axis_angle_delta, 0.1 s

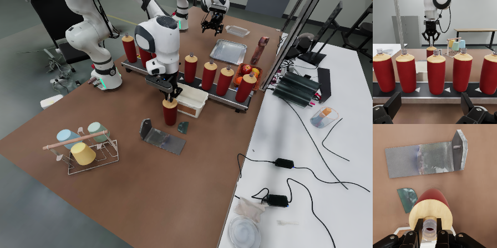R 530 -630 206, -1 -1 -100, -100 0 1, 24. L 482 -2 277, 2 -97 -26, -100 -2 0, 88. Camera 835 -1113 772, -22 55 -81, 89 45 6

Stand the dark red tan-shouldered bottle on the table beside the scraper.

right position: -0.1 0.1 -0.5; rotation: 0.19 -0.22 0.96 1.8; gripper: 0.0
left position: 0.0 0.0 0.0; rotation: 0.58 0.19 0.79 0.1
